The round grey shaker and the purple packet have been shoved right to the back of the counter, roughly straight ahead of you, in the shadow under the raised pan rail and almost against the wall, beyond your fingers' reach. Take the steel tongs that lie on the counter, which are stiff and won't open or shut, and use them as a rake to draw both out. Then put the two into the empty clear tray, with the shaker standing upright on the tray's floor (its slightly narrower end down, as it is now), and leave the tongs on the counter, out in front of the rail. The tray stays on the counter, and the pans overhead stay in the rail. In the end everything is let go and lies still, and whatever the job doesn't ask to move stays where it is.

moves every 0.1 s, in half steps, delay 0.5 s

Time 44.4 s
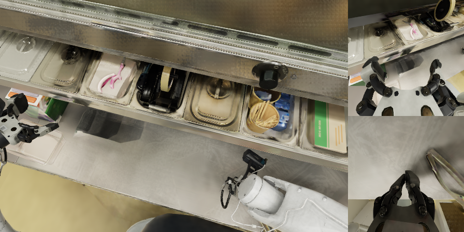C566 R550711278497596528583518447000e603601226 L409641321559528576579498439120e387683224

R491498506500506500500
R491498506500506500500
R493498506502504499500
R493500506502506499500e484490508
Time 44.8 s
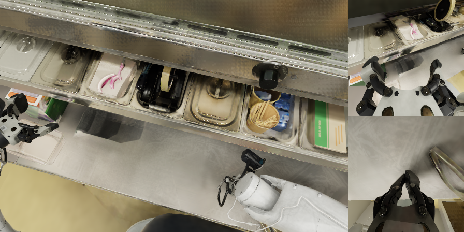C566 R549711279498596528581518444000e600599228 L409641321559528576579498439120e387683224

R491500504e482488511
R496498507500504500500
R496496509500506500500
R494496508502506499500
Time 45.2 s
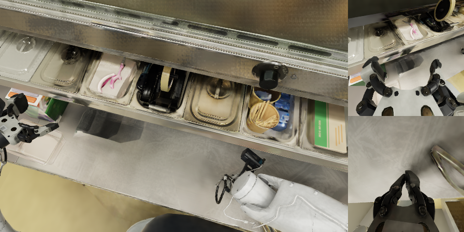C566 R547711280499596528578518440000e599599229 L409641321559528576579498439120e387683224

R491498506502506499500
R491500504
R491500506500504500500
R493500506500506500500
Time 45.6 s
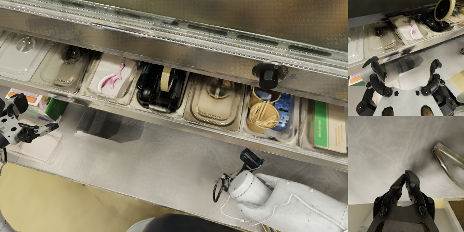C566 R546711281500596528576518437000e596598231 L409641321559528576579498439120e387683224

R493498506500506500500
R493498506500506500500
R491498506502506499500
R491498506
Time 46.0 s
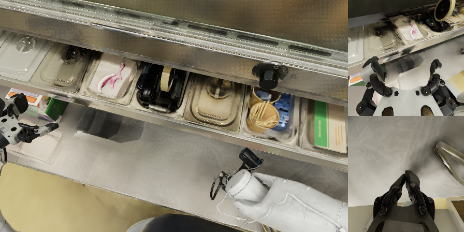C566 R545711281502596528573518434000e595598232 L409641321559528576579498439120e387683224

R491500504501504502500
R491500506501506502500
R491498506500506500500
R491498506502506499500
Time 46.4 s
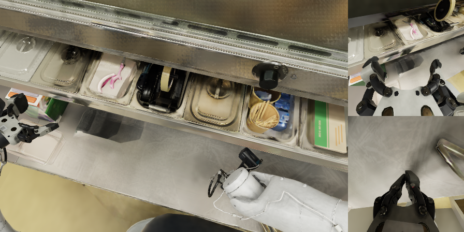C566 R544711282503596528570518431000e594598234 L409641321559528576579498439120e387683224

R493498506
R493500504500504500500
R493500504500506500500
R491498506500506500500
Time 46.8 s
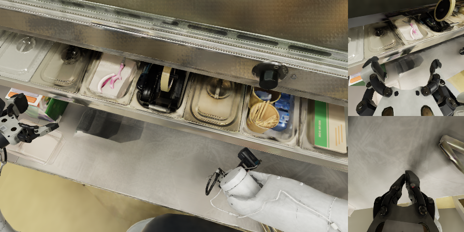C566 R543711283504596528567518428000e592598235 L409641321559528576579498439120e387683224

R491498506500506500500
R491498506502506499500
R491500506502506499500
R491500506500504500500
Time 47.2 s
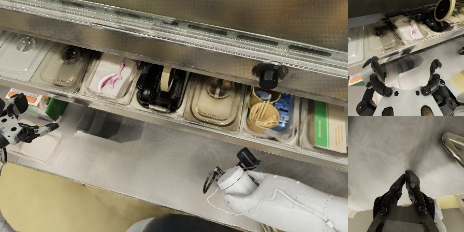C566 R542711283505596528564518426000e591598236 L409641321559528576579498439120e387683224

R493498506500504500500
R495498503500504500500
R493498504501506502500
R491498506501506502500
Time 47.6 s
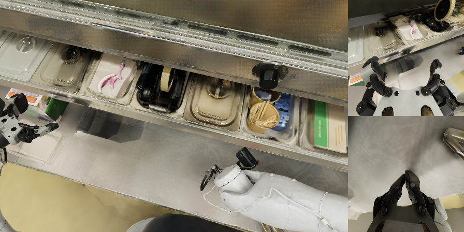C566 R540711284507596528561518423000e589598238 L409641321559528576579498439120e387683224

R491500506502506499500
R491500506502506499500
R491500504500506500500
R491498506
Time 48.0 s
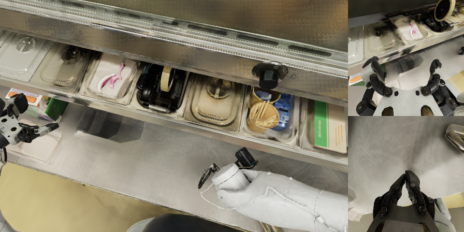C566 R539711285508596527558518421000e587598239 L409641321559528576579498439120e387683224

R493498506500504500500
R493498506
R493498506502506499500
R491498504502506499500
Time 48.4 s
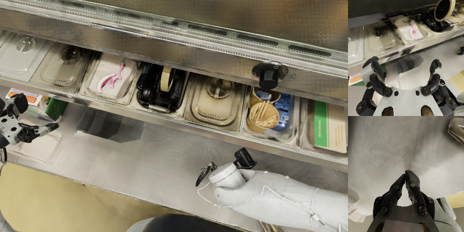C566 R538711285509596527554518418000e586598240 L409641321559528576579498439120e387683224

R491500504500506500500
R491500506500506500500
R491498506500506500500
R491498506501506502500
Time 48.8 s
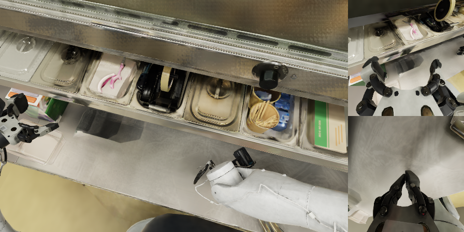C566 R537711286510596527551518416000e584598241 L409641321559528576579498439120e387683224

R493498506
R495500503500504500500
R493500504500506500500
R491498506502506499500
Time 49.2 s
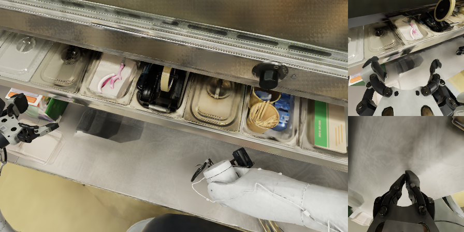C566 R536711287511596526547518414000e583599242 L409641321559528576579498439120e387683224

R491498506502506499500
R491500504500506500500
R491500504500506500500
R491498506500506500500
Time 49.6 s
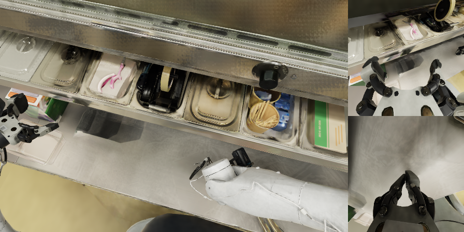C566 R535711287512596526544518412000e582599243 L409641321559528576579498439120e387683224

R493498504
R493498506502504501500e507514504
R493500504501506502500e508518506
R491500504501506502500
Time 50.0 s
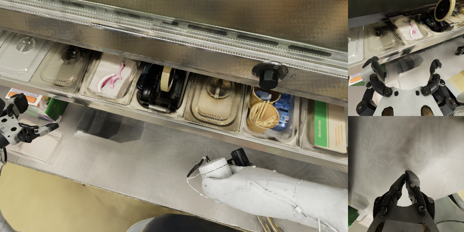C566 R533711288513596525540518410000e580599244 L409641321559528576579498439120e387683224

R491498506500506500500
R491498504500506500500
R491498506500506500500e504518507
R491500504500506500500e508522508
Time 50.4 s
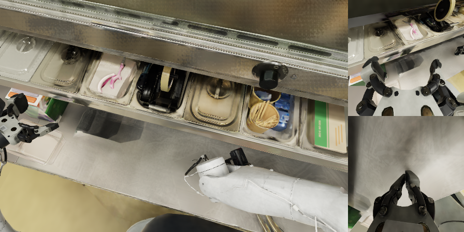C566 R532711289514596525537518409000e579600245 L409641321559528576579498439120e387683224

R492500502
R497500503
hold
hold
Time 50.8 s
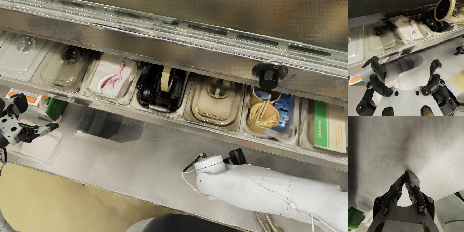C566 R531711290515596524533518407000e579602246 L409641321559528576579498439120e387683224

hold
hold
R502490493502496501540
R505480486502490501540
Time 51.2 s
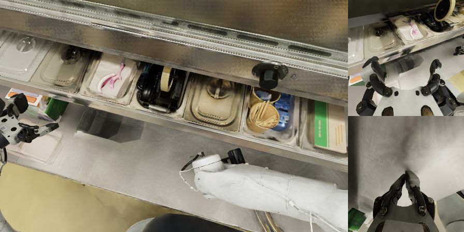C566 R530711290516596524531518407000e580604247 L409641321559528576579498439120e387683224

R510474477502482501540
R516472473504478501540
R520480474504478501532e547492467
R521488478502478501517e545500467
R517492479501482504505
R522494480502482501500
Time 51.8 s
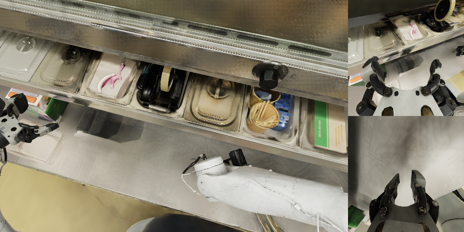C566 R531709288514596526536519409036e582603245 L409641321559528576579498439120e387683224

R524496479502480501500
R522496480502482501500
R522496480502482501500
R522496480502480501500
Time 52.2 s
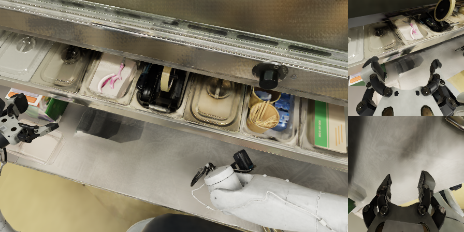C566 R535705284508595530550522416073e591601238 L409641321559528576579498439120e387683224

R522496480501482502500
R522498480501482502500
R524498479500480500500
R524498479500480500500e519490462
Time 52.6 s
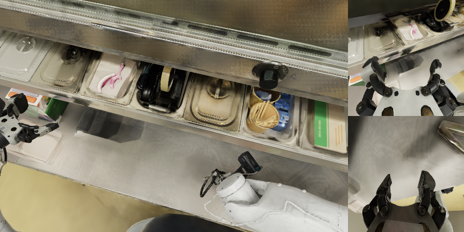C566 R539705280503594533561524425073e598602232 L409641321559528576579498439120e387683224

R522498482501480502500e515484461
R524498481502480499500
R524500481500482500500
R522500480500482500500
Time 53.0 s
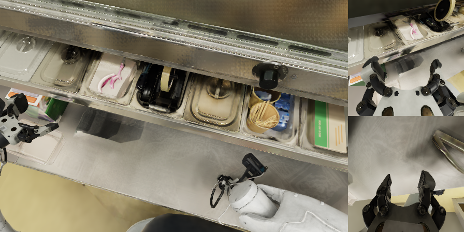C566 R543704277498594534571526435073e605603224 L409641321559528576579498439120e387683224

R524498481500482500500e503480466
R522498480500482500500e498474469
R525498483501480496500
R524500479499480496500
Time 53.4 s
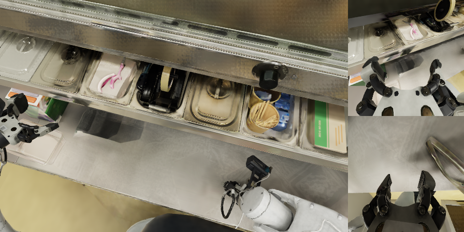C566 R548704273492594534581526447073e609601216 L409641321559528576579498439120e387683224

R522498482499482498500
R522498482499482498500
R522498482499480496500
R520498482499482496500
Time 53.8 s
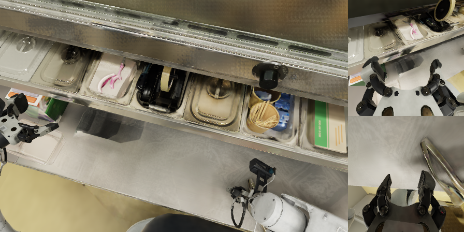C566 R552704269488594533588526459073e611599209 L409641321559528576579498439120e387683224

R522498482499482496500
R522500480499480496500
R522500482501482496500
R522500482501482496500
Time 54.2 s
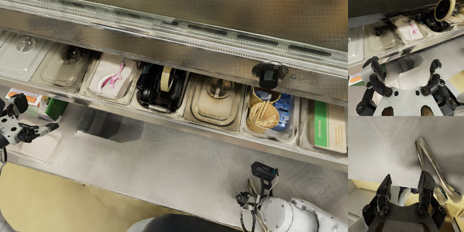C566 R557704266485594530593524472073e611597203 L409641321559528576579498439120e387683224

R522498480499480496500
R522498482499482496500
R523500486500484494500
R521500486500484494500
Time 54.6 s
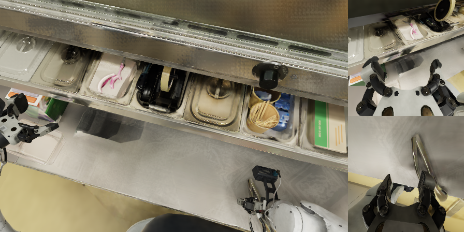C566 R561704262484595528597521486073e611594199 L409641321559528576579498439120e387683224

R519500485500484494500
R515500488501488496500
R513500486499488496500
R513500488499488496500
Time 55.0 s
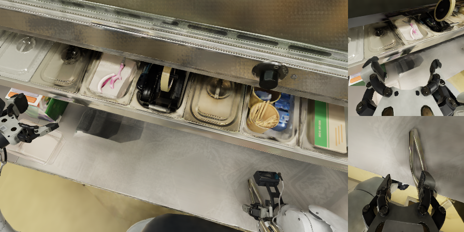C566 R565704258482595525598518500073e610592195 L409641321559528576579498439120e387683224

R512500491501490496500
R512500491501492496500
R510498489499492498500
R508498492499492498500
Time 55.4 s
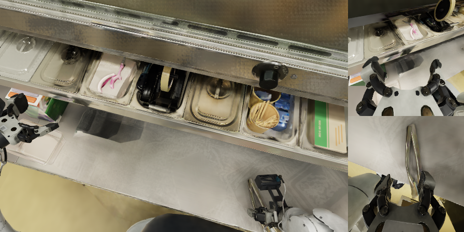C566 R569704256483595524598515510073e609590193 L409641321559528576579498439120e387683224

R509500494501494498500
R507500494501496498500
R505500495499496498500
R505498495499494498500
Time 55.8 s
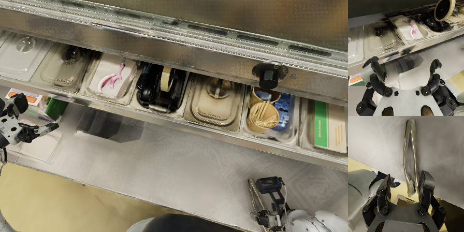C566 R571704254483596523598513517073e608589191 L409641321559528576579498439120e387683224

R509500494499494496500
R509500496499494496500
R507500494499494498500e502502491
R509500494501496498500e501502489
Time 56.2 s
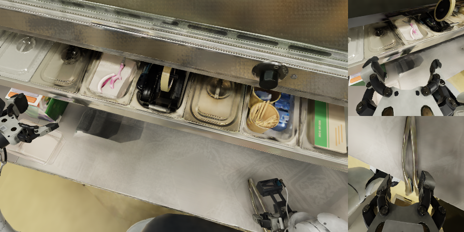C566 R572704253483596523597512521073e607588190 L409641321559528576579498439120e387683224

R505498497502496499500
R503498495500494500500
R507500494499494498500
R509500496499494496500
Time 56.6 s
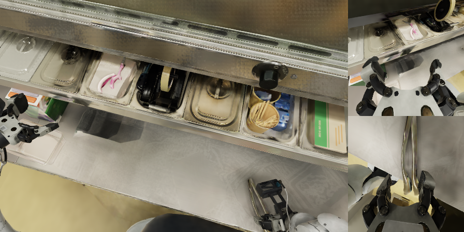C566 R573705252484596522596510526073e607587190 L409641321559528576579498439120e387683224

R505498497
hold
hold
hold
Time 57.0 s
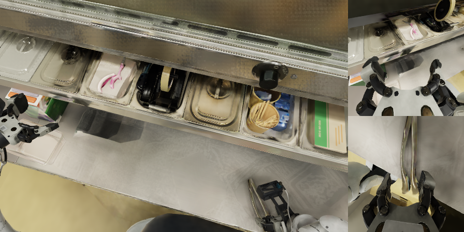C566 R574705251484596522595509529073e607587189 L409641321559528576579498439120e387683224

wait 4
R500504500502502499500
R502506501
R502508501
R501508502500502500500
R503508503
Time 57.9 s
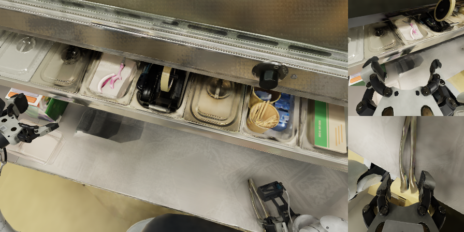C566 R575704251485596522595508531073e606587188 L409641321559528576579498439120e387683224

R501508504502504499500
R501504504
R496506501
R498508501
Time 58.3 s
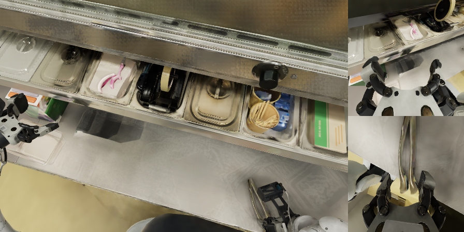C566 R576705251486596522595507530073e606587189 L409641321559528576579498439120e387683224

R498508501
R499508502
R499508502
R501506502
